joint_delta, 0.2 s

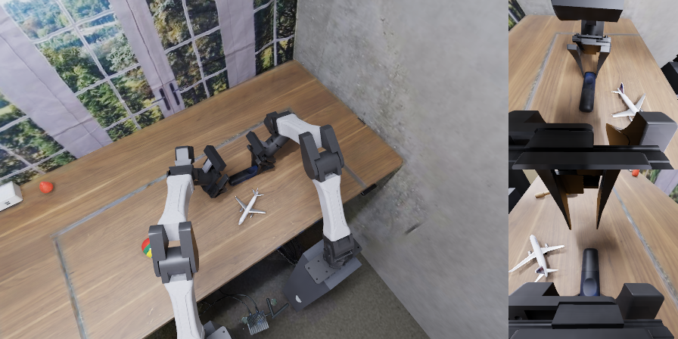R joints -11 131 97 -62 -48 -97, 425 -232 17, 8 75 -66, 99 -11 -1, 38. L joints -27 135 111 -41 43 54, 425 -71 58, -4 -75 -66, -100 3 2, 62. Camera -48 97 991, 42 -28 -86, -56 -83 0

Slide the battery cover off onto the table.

R508523535446498448489 L500500500500500500501
